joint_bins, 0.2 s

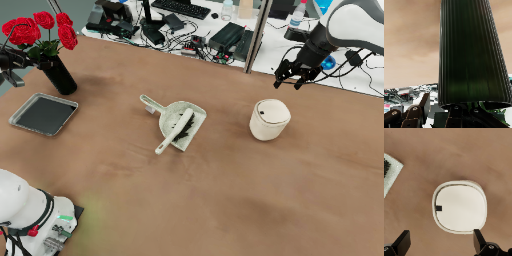R joints 2 45 40 -65 -12 101 7, 624 -134 266, -13 22 -97, 47 -84 -26, 84. L joints 3 14 39 -127 -87 127 -54, 541 840 195, 75 -25 -62, 31 95 -1, 25. Camera 21 10 798, 53 18 -83, 32 -95 0

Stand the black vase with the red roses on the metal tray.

128 128 128 128 128 128 128 253 128 128 128 128 128 128 128 79
